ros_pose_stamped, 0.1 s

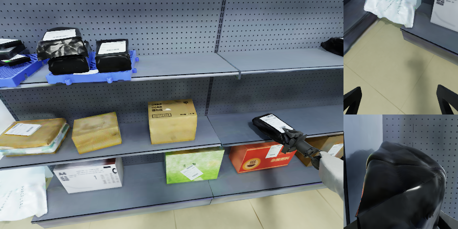R 252 -908 -361, 93 -36 -2, 2 0 100, 51. L 596 282 -472, 78 8 -62, -1 -99 -14, 90. Base. Head -44 37. Camera 176 7 275, 58 -55 -60, -69 -72 0
right_pose: {position: {x: 0.2515, y: -0.9079, z: -0.3607}, orientation: {x: 0.588, y: 0.402, z: 0.395, w: 0.579}}
right_gripper: {position: 0.0515}
left_pose: {position: {x: 0.5956, y: 0.2820, z: -0.4720}, orientation: {x: -0.899, y: 0.035, z: -0.433, w: 0.061}}
left_gripper: {position: 0.0896}
base: {forward: 0.0000, left: 0.0000, turn_left: 0.000}
head: {pan: -0.763, tilt: 0.646}

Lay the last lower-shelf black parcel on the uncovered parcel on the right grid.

right_pose: {position: {x: 0.2528, y: -0.9077, z: -0.3595}, orientation: {x: 0.587, y: 0.400, z: 0.396, w: 0.581}}
right_gripper: {position: 0.0107}
left_pose: {position: {x: 0.5955, y: 0.2820, z: -0.4720}, orientation: {x: -0.899, y: 0.035, z: -0.433, w: 0.061}}
